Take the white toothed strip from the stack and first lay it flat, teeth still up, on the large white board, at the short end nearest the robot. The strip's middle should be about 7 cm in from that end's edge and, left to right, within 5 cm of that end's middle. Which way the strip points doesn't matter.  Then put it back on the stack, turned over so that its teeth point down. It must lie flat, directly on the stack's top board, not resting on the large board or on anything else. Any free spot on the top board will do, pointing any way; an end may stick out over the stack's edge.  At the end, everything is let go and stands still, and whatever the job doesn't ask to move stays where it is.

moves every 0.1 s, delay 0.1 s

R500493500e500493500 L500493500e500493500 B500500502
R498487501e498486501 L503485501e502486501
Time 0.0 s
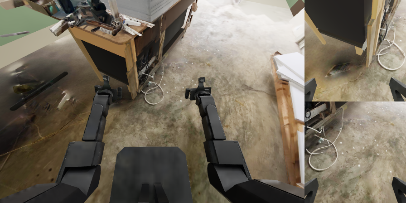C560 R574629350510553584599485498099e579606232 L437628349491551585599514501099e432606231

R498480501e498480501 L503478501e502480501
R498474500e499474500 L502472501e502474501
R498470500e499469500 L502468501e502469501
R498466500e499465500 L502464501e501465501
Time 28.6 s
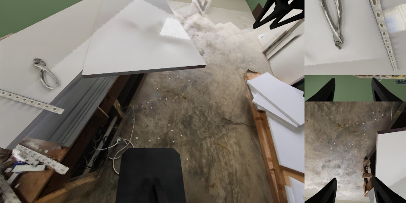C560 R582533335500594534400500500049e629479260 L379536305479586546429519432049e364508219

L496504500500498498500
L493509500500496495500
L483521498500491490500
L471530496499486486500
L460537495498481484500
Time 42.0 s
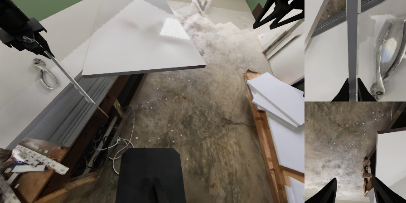C560 R582533335500594534400500500049e629479260 L412562335498599514426508433010e379502270

L574500520497521502491e541481549
L566494522498519505491
L565493522499517503491
L566496520498517503491
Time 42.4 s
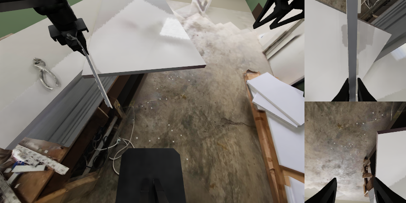C560 R582533335500594534400500500049e629479260 L441564342501600508411505455010e395498288

L566496517498518503491
L566494516499519503491
L565495514498519502491e559477526
L564496513498520502491e561478522
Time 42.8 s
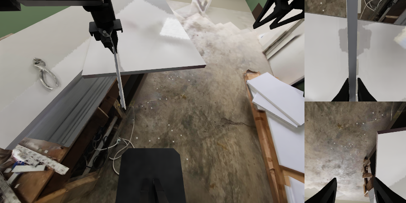C560 R582533335500594534400500500049e629479260 L469565347502600502402502481010e415494301

L555499510499516503491
L548505509500512502491
L535512506500506502491
L526517505
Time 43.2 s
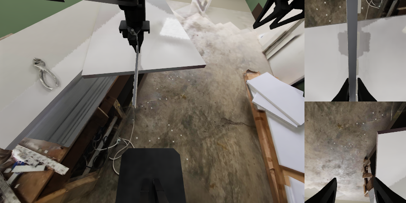C560 R582533335500594534400500500049e629479260 L489565349501600500400501499010e433492307

L515519502
L509514502
L504506502
L503503502
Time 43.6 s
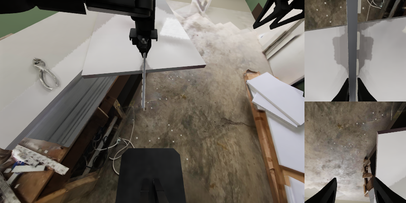C560 R582533335500594534400500500049e629479260 L492572350500600499400500498010e438495310

L503501501
L503500501
L503500500
L503500500
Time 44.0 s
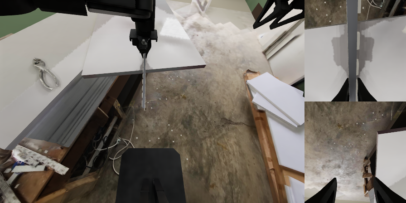C560 R582533335500594534400500500049e629479260 L492572350500600499400500498010e438496310

L502500499
hold
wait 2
L500499499500501500517
L501499499500501500517
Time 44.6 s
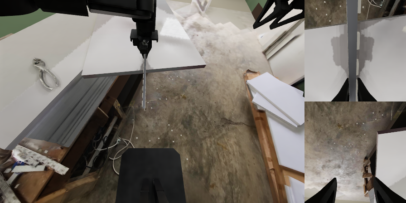C560 R582533335500594534400500500049e629479260 L493572350499600500400499499011e439496310

L500499499500501500515
hold
hold
hold
